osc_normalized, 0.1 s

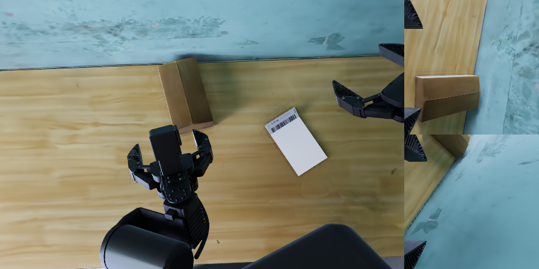R 372 -323 204, 79 23 -57, 28 -96 0, 108. L 392 44 101, 71 -9 -70, -12 -99 0, 108. Camera 168 57 1073, 20 -8 -98, -37 -93 0

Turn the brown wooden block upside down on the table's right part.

[0.000, 0.000, 0.000, 0.000, 0.000, 0.000, -1.00, 0.006, -0.031, -0.015, 0.001, 0.001, -0.006, -1.00]
